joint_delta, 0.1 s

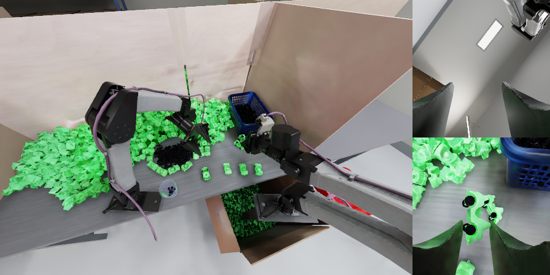R joints 28 47 16 5 1 10, 250 -174 109, 80 41 -44, 38 -91 -15, 34. L joints -30 116 82 -82 74 -11, 165 20 193, -59 -76 -25, 37 -54 76, 64. Camera -75 -1 569, 61 3 -79, 3 -100 -2

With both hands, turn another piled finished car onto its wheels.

R479448465527344454494 L503499487507498506501
